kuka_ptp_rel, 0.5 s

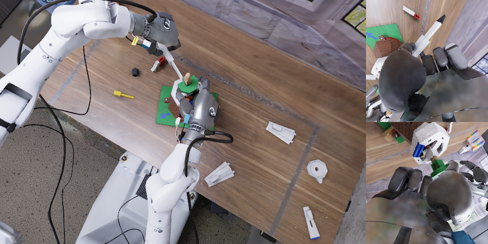R joints -59 2 -24 -131 -66 -42 33, 565 -21 261, 41 64 -65, -85 53 -1, 59, tips -43 -134 239, -43 -207 241, -13 -152 139, 9 -147 136, 26 -157 126. L joints 6 31 33 -85 46 -30 -59, 649 115 245, 9 15 -98, 86 -52 0, 13, tips -32 147 234, -33 169 234, -12 143 142, 9 141 144, 23 151 131. Camera 318 -134 956, 20 11 -97, 48 -88 0

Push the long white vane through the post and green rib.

R: PTP_REL {A1 -0.07, A2 0.00, A3 0.00, A4 0.06, A5 0.07, A6 0.09, A7 -0.19}
R: GRIP(16.1)
L: PTP_REL {A1 0.48, A2 -0.34, A3 -0.05, A4 -1.37, A5 0.31, A6 1.53, A7 -0.41}
L: GRIP(0.0)
